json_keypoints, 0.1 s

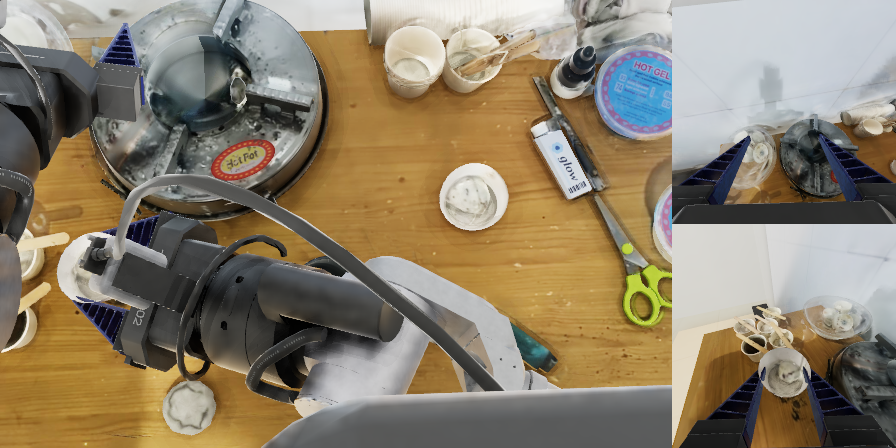R 277 220 84, 30 85 -43, 94 -34 -1, 53. L 440 214 222, 80 -14 -58, -18 -98 -1, 103. Camera 148 19 880, 19 -1 -98, -5 -100 0
{"right": {"points": [241.2, 118.3, 135.1, 242.9, 233.0, 84.1, 312.0, 208.0, 83.2]}, "left": {"points": [343.6, 230.9, 291.2, 428.9, 153.7, 220.7, 450.9, 275.1, 222.5]}}

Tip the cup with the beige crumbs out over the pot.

{"right": {"points": [242.4, 121.9, 112.3, 246.8, 234.8, 60.1, 309.5, 212.9, 60.1]}}
